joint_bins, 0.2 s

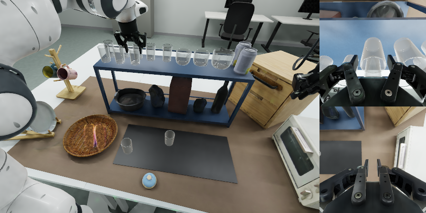R joints 6 -31 -4 -120 -2 103 1, 438 -373 404, 26 2 -97, 5 -100 0, 22. L joints -6 3 -10 -85 7 105 -17, 631 281 419, 34 2 -94, -6 100 0, 65. Camera -36 26 700, 72 13 -68, 19 -98 2

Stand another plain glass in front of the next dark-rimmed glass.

128 128 128 128 128 128 128 63 127 111 126 106 125 138 129 188
